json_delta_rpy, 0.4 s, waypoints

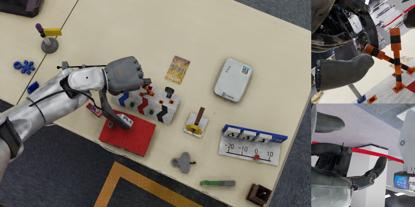R 316 -347 164, 40 -8 -91, 90 24 37, 60, tips -69 126 35, -20 212 74, -19 121 31, -40 123 35, -59 115 34. L 460 207 92, 44 -16 -88, -57 71 -41, 15, tips 45 -121 83, 40 -144 117, 16 -111 61, -1 -116 67, -23 -112 66. Camera 140 -5 1228, 25 13 -96, 47 -88 0

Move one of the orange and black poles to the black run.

{"left": {"position": {"x": 1.1, "y": -2.5, "z": -0.2}, "rotation": {"roll": -0.1, "pitch": 0.0, "yaw": -0.1}, "grip": 0.00, "thumb": {"thumb_x": 0.3, "thumb_y": -0.5, "thumb_z": -3.2}, "index": {"index_x": -0.3, "index_y": 3.6, "index_z": -1.6}}}
